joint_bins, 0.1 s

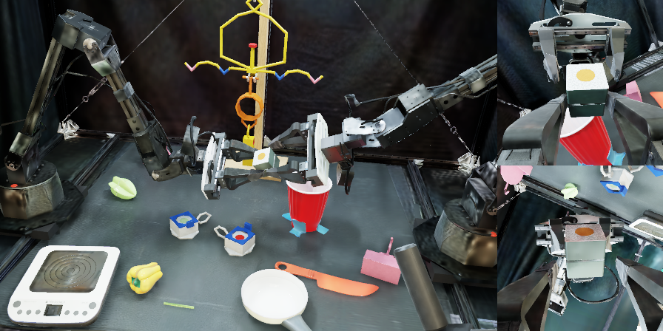R joints 5 -16 52 60 -19 100, 18 -57 191, 19 87 -45, -90 -3 -43, 59. L joints 10 26 43 15 -83 21, 29 -34 170, -10 -97 22, -90 0 -43, 36. Camera -808 -98 618, 88 9 -47, 12 -99 4

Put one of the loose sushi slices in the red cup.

128 128 128 127 128 129 241 128 128 128 128 128 128 0
